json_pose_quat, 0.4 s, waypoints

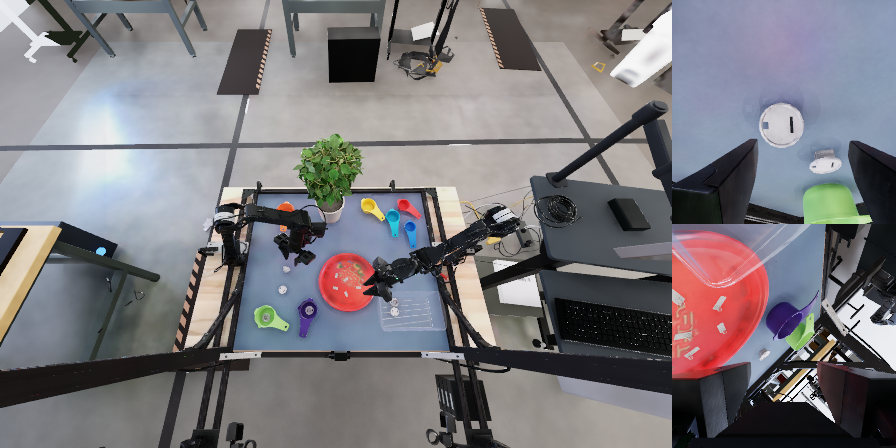R -146 -95 145, -30 82 -49, -71 15 69, 51. L -16 208 62, -45 24 -86, -59 -80 8, 48. Camera -301 19 1035, 43 0 -90, 0 -100 0
{"right": {"position": [-0.146, -0.095, 0.145], "rotation": [0.076, -0.419, 0.756, 0.497], "gripper": 0.051}, "left": {"position": [-0.016, 0.208, 0.062], "rotation": [0.044, -0.912, 0.311, 0.263], "gripper": 0.048}}

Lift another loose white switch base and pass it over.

{"right": {"position": [-0.140, -0.084, 0.140], "rotation": [0.119, -0.444, 0.700, 0.546], "gripper": 0.052}, "left": {"position": [-0.010, 0.220, 0.062], "rotation": [0.088, -0.921, 0.250, 0.286], "gripper": 0.049}}
